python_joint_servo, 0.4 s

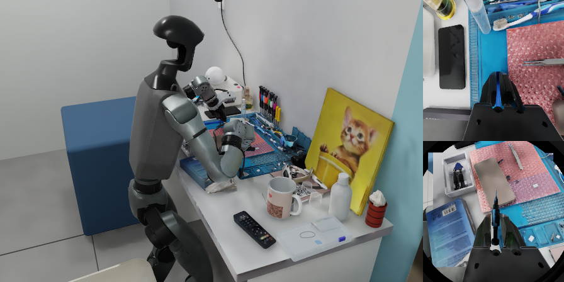R joints -39 -33 28 -33 12 69 53, 219 -7 64, 8 69 -72, 97 -23 -11, 14. L joints -32 42 11 -10 -17 89 -12, 307 295 33, 52 13 -84, -3 -98 -17, 6. Camera -248 -1051 739, 30 82 -49, 94 -35 0
right.servo_j([-0.689, -0.571, 0.493, -0.581, 0.203, 1.200, 0.928])
right.gripper.move(0.014)
left.servo_j([-0.558, 0.735, 0.193, -0.176, -0.297, 1.549, -0.210])
left.gripper.move(0.006)

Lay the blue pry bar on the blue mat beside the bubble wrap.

right.gripper.move(0.000)
left.servo_j([-0.565, 0.724, 0.189, -0.094, -0.366, 1.468, -0.079])
left.gripper.move(0.000)
